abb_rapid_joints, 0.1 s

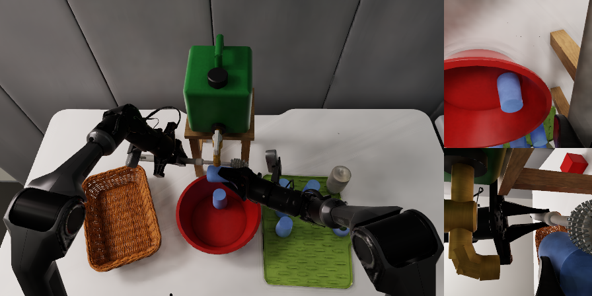R joints 20 112 -45 -53 -60 108, 358 0 191, 44 88 -19, -2 -20 -98, 38. L joints -11 113 -92 -26 63 -81, 416 121 165, 7 -44 -90, 98 -14 15, 14. Camera -6 -23 896, 54 4 -84, 5 -100 -2
T_ROB_R: MoveAbsJ [19.6,112.1,-45.4,-53.4,-59.5,107.9], vmax, fine, tool0;
T_ROB_R: g_MoveTo 38.2;
T_ROB_L: MoveAbsJ [-11.0,112.6,-92.4,-25.9,63.1,-80.7], vmax, fine, tool0;
T_ROB_L: g_MoveTo 14.3;

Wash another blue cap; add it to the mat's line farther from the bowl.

T_ROB_R: g_MoveTo 0.0;
T_ROB_L: MoveAbsJ [-7.1,111.6,-90.9,-26.1,63.1,-76.1], vmax, fine, tool0;
T_ROB_L: g_MoveTo 0.0;
